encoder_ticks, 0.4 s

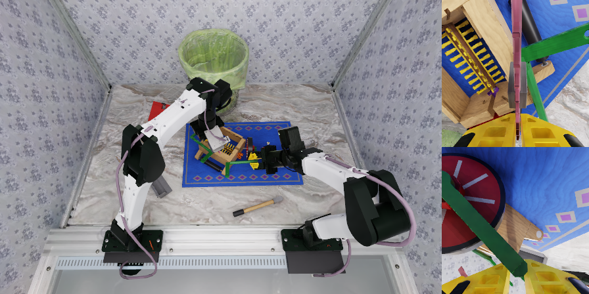R joints 17 81 36 -12 -37 105, 268 -118 86, 25 70 -67, -91 -6 -40, 10. L joints -38 126 123 -87 -1 112, 341 50 144, 1 3 -100, -51 86 2, 2. Camera -112 -2 853, 50 0 -87, 0 -100 -1
2241,2974,2463,1915,1629,3248,10,1620,3485,3449,1058,2033,3323,2

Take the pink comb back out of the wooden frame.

2241,2974,2463,1915,1629,3248,0,1706,3396,3316,1060,2008,3346,0
